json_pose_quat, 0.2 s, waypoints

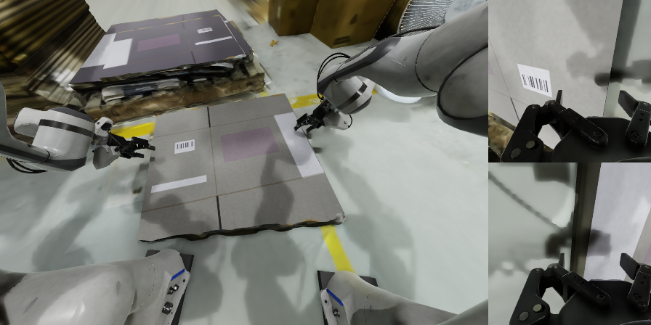R 678 -220 30, 1 45 -89, -28 86 43, 88. L 455 541 66, 29 -39 -88, -25 85 -46, 87. Camera 125 10 605, 49 9 -86, 10 -99 -5
{"right": {"position": [0.678, -0.220, 0.030], "rotation": [0.039, -0.137, 0.963, 0.227], "gripper": 0.088}, "left": {"position": [0.455, 0.541, 0.066], "rotation": [0.116, -0.157, 0.956, -0.221], "gripper": 0.087}}

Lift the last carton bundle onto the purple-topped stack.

{"right": {"position": [0.679, -0.220, 0.031], "rotation": [0.043, -0.131, 0.962, 0.236]}, "left": {"position": [0.444, 0.542, 0.049], "rotation": [0.108, -0.158, 0.957, -0.216]}}
